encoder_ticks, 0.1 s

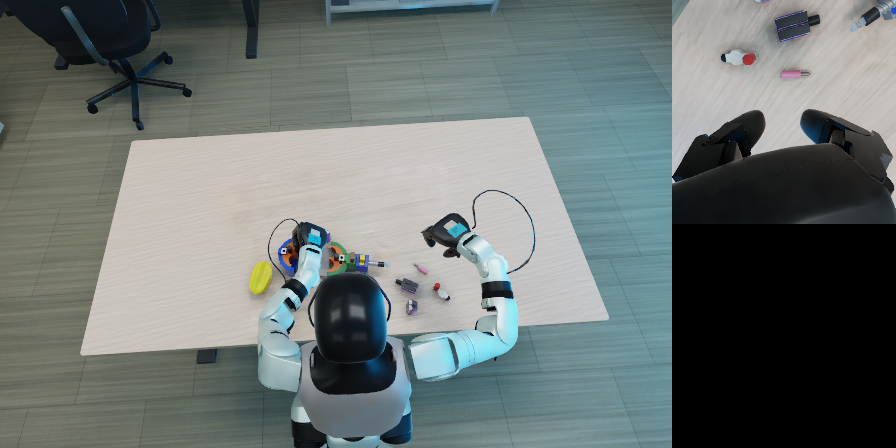R joints -28 -64 -2 12 -31 -36 27, 299 -246 174, 0 1 -100, 70 72 0, 30, tips -11 63 126, -11 100 124, -47 42 56. L joints -53 20 -48 36 73 29 -12, 390 114 45, 17 34 -93, 90 -45 0, 0, tips 8 77 122, 8 84 125, 46 40 54. Camera -112 27 1105, 47 -1 -88, -5 -100 -2
1735,1317,2027,2180,1700,1636,2351,30,-11,63,126,-11,100,124,-47,42,56,1440,2272,1501,2452,2882,2382,1907,0,8,77,122,8,84,125,46,40,54

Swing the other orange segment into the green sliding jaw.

1735,1317,2027,2180,1700,1636,2351,34,-11,63,126,-11,100,124,-47,42,55,1440,2284,1511,2463,2868,2364,1926,0,8,77,122,8,84,125,46,40,54
